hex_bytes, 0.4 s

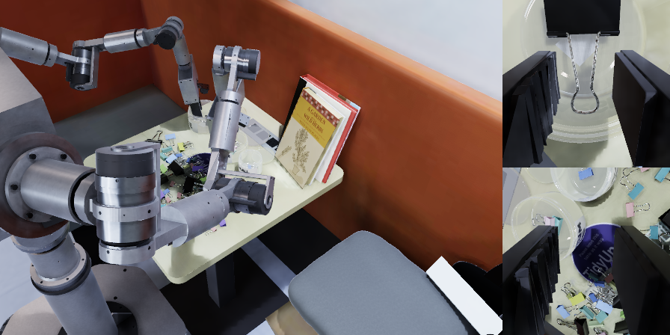R -59 772 945, 3 95 31, -30 31 -90, 30. L -179 877 1191, 13 99 1, 10 0 -99, 30. Camera 939, 0 69 72, 100 1 0

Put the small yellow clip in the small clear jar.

80080080080080080096884480C5888018177FD973
